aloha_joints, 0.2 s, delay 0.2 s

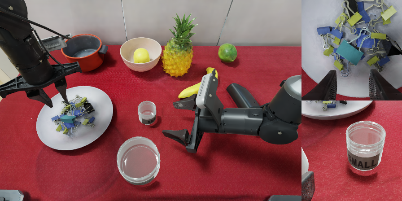R joints 16 121 -19 -52 -66 -7, 232 -72 58, 30 84 -44, 94 -34 -1, 86. L joints -16 94 -51 -1 52 -46, 251 222 115, -2 1 -100, 48 -88 -2, 30. Camera -2 -22 458, 59 2 -81, 2 -100 -1
[-0.283, 1.643, -0.893, -0.023, 0.914, -0.801, 0.30, 0.281, 2.105, -0.338, -0.907, -1.159, -0.128, 0.86]

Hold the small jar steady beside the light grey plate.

[-0.284, 1.644, -0.895, -0.023, 0.911, -0.803, 0.29, 0.309, 2.124, -0.380, -0.890, -1.148, -0.108, 0.85]
